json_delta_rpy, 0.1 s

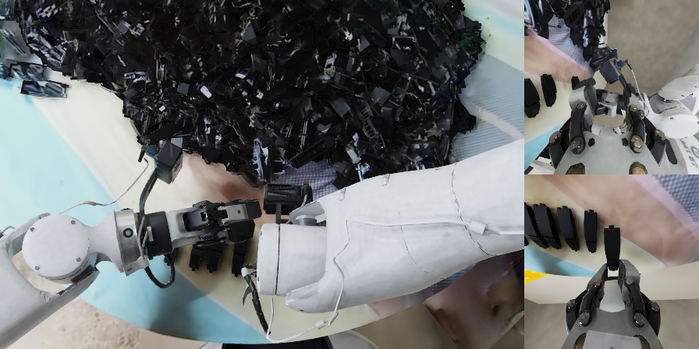R 264 -28 59, 1 1 -100, -17 -99 -1, 18. L 350 23 159, 11 -97 -20, 5 -19 98, 44. Camera 226 22 863, 24 -3 -97, -13 -99 0

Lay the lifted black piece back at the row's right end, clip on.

{"right": {"position": {"x": 2.3, "y": -0.8, "z": -9.2}, "rotation": {"roll": 0.1, "pitch": -0.3, "yaw": 0.1}, "grip": 0.00}}
